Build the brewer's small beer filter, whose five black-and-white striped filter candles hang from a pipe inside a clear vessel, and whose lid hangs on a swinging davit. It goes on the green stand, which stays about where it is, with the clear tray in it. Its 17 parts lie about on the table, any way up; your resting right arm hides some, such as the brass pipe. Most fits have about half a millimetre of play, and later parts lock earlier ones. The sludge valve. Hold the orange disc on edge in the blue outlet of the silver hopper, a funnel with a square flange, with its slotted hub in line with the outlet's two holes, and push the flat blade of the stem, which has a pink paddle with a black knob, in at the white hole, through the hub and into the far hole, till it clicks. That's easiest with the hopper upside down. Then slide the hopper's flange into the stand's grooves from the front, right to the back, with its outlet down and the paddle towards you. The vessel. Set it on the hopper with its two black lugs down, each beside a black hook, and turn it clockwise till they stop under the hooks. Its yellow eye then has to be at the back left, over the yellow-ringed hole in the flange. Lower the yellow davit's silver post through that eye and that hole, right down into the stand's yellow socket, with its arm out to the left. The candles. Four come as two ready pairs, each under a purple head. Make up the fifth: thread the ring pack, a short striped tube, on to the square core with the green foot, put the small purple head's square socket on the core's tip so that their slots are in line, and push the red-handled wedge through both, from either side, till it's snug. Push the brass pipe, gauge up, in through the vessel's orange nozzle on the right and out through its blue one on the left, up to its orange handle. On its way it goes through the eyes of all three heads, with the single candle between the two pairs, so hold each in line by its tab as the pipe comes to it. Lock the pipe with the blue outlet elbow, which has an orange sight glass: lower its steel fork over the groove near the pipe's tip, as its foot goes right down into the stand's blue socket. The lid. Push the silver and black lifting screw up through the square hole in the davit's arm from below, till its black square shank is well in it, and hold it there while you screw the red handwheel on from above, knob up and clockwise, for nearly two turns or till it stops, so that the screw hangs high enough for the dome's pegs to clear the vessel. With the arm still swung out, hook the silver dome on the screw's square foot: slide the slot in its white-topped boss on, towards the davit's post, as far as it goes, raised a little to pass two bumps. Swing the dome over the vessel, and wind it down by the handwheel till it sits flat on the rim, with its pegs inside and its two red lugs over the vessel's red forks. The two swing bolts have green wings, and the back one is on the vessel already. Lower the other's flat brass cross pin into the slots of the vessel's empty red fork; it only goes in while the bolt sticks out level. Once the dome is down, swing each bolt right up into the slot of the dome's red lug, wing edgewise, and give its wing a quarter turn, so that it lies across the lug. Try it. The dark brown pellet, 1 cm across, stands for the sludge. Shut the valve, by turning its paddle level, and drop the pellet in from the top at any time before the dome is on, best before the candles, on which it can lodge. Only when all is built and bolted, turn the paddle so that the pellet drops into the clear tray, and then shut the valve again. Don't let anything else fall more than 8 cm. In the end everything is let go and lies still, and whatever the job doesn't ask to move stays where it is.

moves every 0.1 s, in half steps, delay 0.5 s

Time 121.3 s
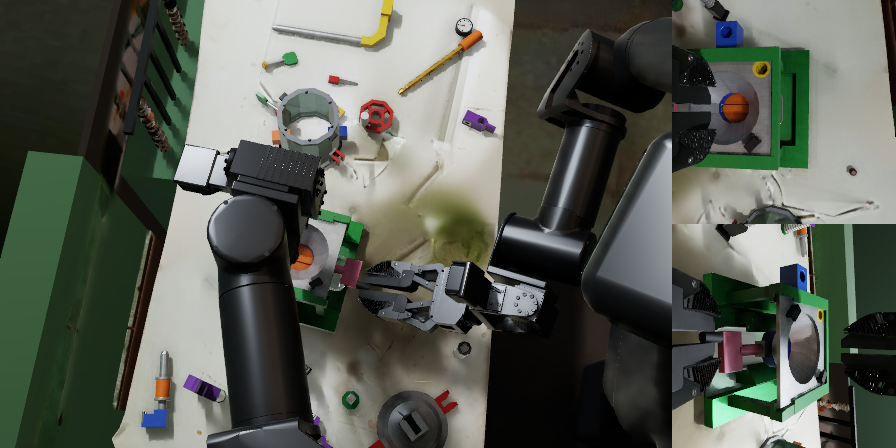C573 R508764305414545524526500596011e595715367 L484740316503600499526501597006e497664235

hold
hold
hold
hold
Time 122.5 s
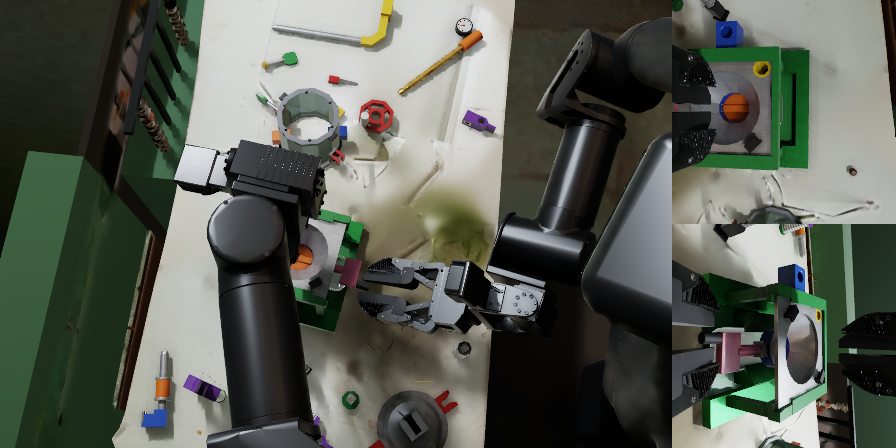C573 R508764305414544524526500596020e595715367 L484740316503600499526501597006e497664235

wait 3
R513494498 L498492479505506506500
R524488494 L497482459510510511500
R537484490 L492472439512512514500
R541480488 L492468437513514516500
R531484491 L494476454509510513500
R526472494504494503500 L496476453509510513500e502468429
R527456495508490507500 L496472444513514516500e509462412
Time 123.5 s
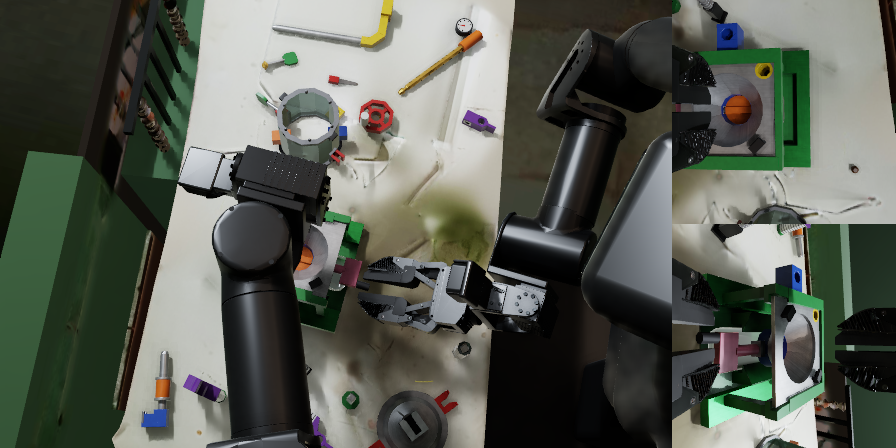C573 R509762305413544524527500596022e595715367 L485740313500600501529499596006e496663230

R521464496505492504500 L489476447509510513500
R504468500510484511500 L495480455508508512500
R494462505518476518500e507476537 L497478454509510513500
R493460508521474519500e507470541 L495484469506506508500
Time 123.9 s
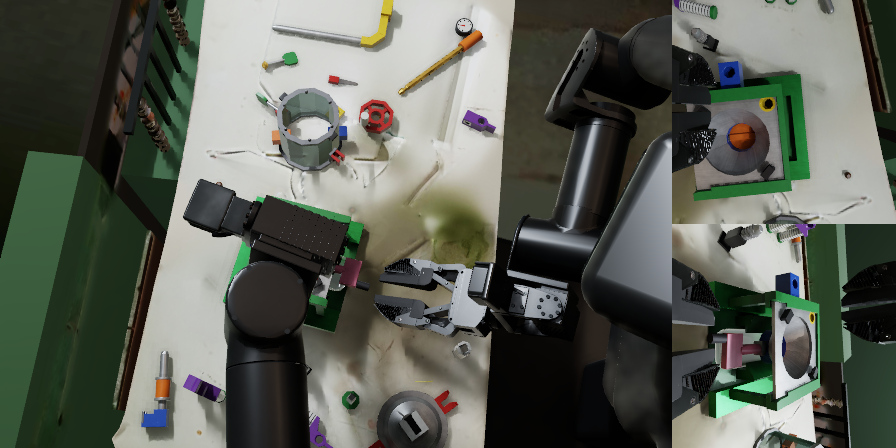C573 R514758303413544524526500596022e597714368 L483735303492599508536496593006e496661215

R491460509519476520500 L497492490
R488460511521476519500
R488462511522474518500
R477466516523474515500 Le498484501
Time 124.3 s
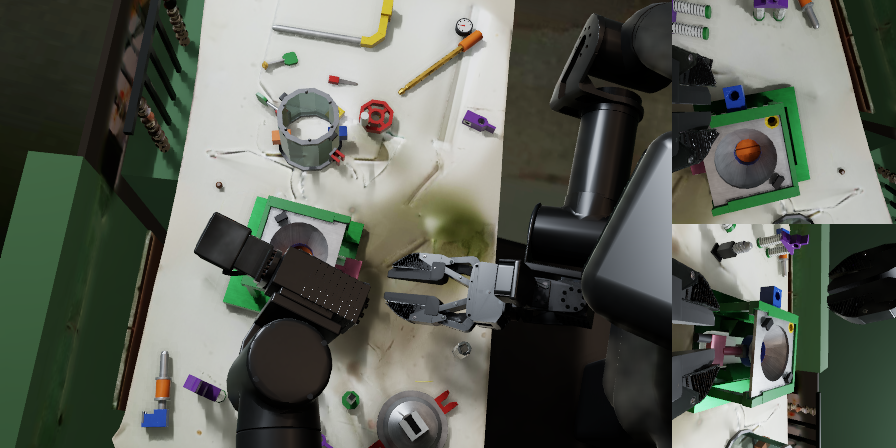C573 R517750302409537519518496598022e598712372 L483731294484597516544492589006e498656201

R469472523525476510500 Le498482501
R456474533530478505500 L498500496
R449480537532480502500
R443486542533484499500
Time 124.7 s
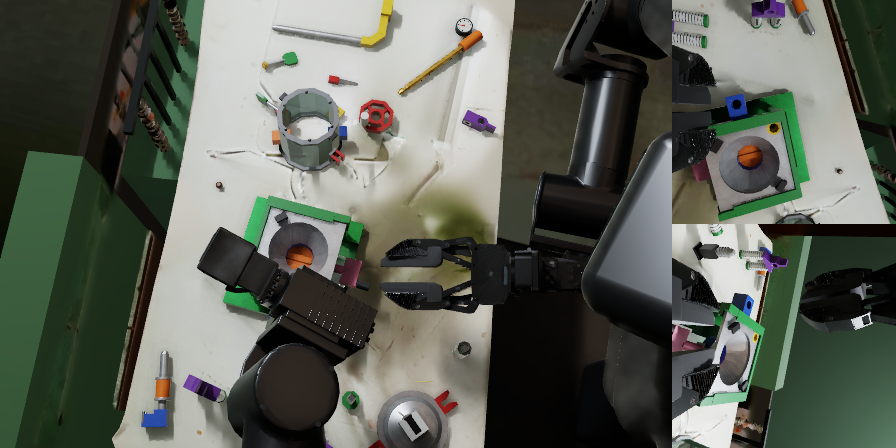C573 R514742304402521505502482598022e598705381 L483729290481596519547492588006e499655195

R439488544531486495500
R458490532519490497500
R455490532519492497500
R449500537524492490500
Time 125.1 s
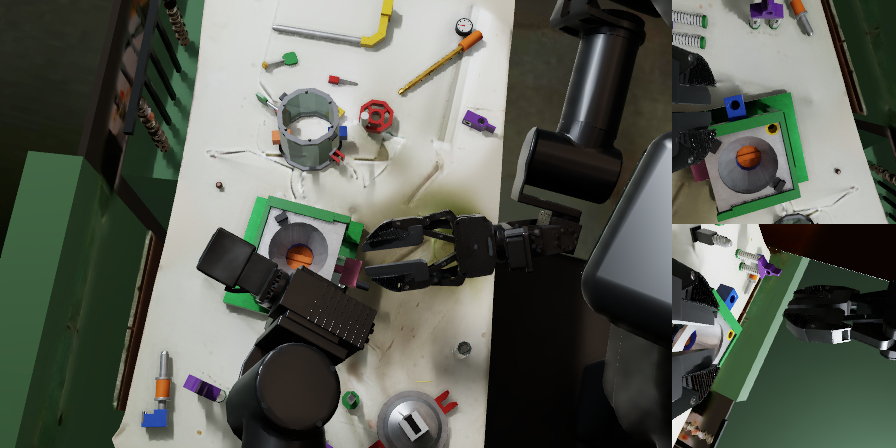C573 R508736308402514490485464592022e596694391 L483729290481596519547492588006e499653195

R449490537521494494500
R450490534518496491500
R447498541519496484500 Le497488504
R443490542518496486500 Le497488504
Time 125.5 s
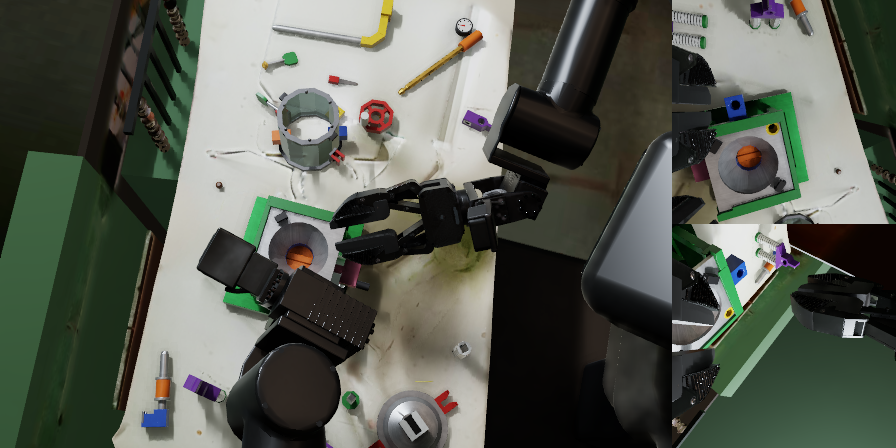C573 R497734316403519483475447581022e593685397 L483729290481596519547492588006e499653195

R441490543514500484500
R440498546513504478500
R444490540512504483500
R444490540511506481500
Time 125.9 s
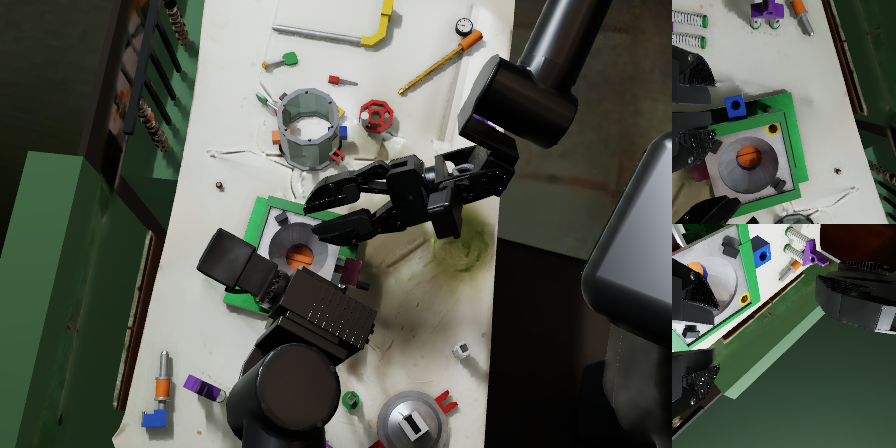C573 R489736322407531481465438570022e590679399 L483729290481596519547492588006e499653195

R442498545511508472500
R449488537507506483500e448476491
R447492538504508482500e444474486
R449514542505510466500
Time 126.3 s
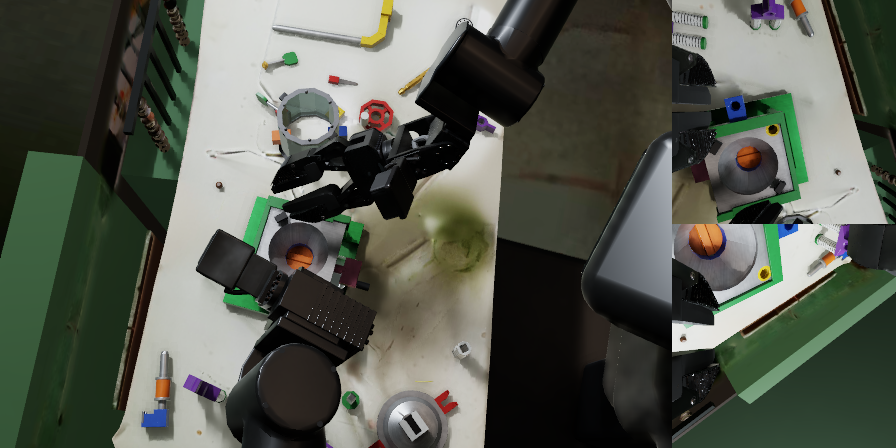C573 R477736331414549484453437562022e582674400 L482729290481596519547492588006e499652195

R460502532503508480500
R460502532501510484500
R465530533497512468500
R457534535494516467500
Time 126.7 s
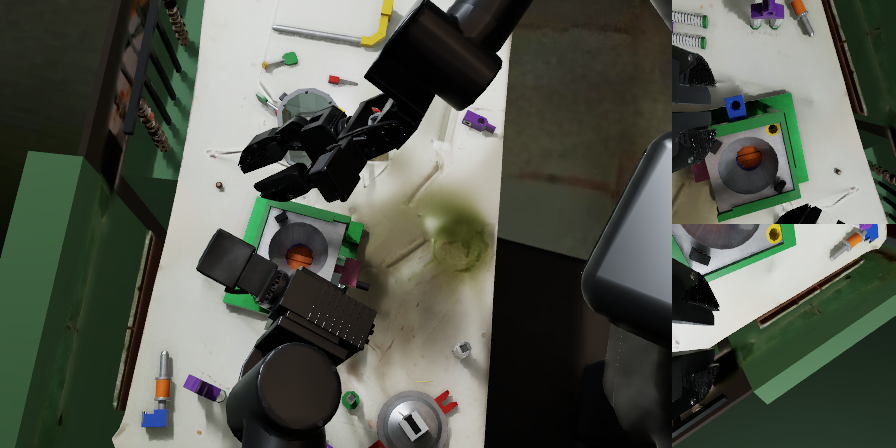C573 R467736338423563491445442561022e571671398 L483729290481596519547492588006e499652195

R464542536493518468500
R480558526487516466505
R485560523486516469505
R490540521494512483500
